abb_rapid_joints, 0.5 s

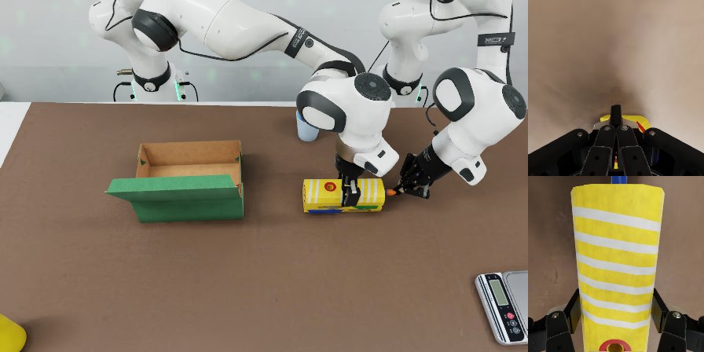R joints 26 46 32 -71 -25 112 -31, 488 159 47, 0 1 -100, 100 4 0, 69. L joints 11 -1 -19 -139 -34 134 -70, 475 298 41, -1 -40 -91, 100 1 -2, 0. Camera 1064 -33 896, -59 -1 -81, -1 100 0
T_ROB_R: MoveAbsJ [26.5,46.3,32.3,-71.3,-25.4,112.4,-31.0], vmax, fine, tool0;
T_ROB_R: g_MoveTo 68.9;
T_ROB_L: MoveAbsJ [10.6,-0.8,-19.2,-138.7,-34.5,134.4,-70.4], vmax, fine, tool0;
T_ROB_L: g_MoveTo 0.0;

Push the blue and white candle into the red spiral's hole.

T_ROB_R: MoveAbsJ [26.4,46.4,32.5,-71.2,-25.4,111.9,-31.2], vmax, fine, tool0;
T_ROB_R: g_MoveTo 28.3;
T_ROB_L: MoveAbsJ [9.4,-0.2,-20.5,-138.3,-36.0,136.5,-71.8], vmax, fine, tool0;
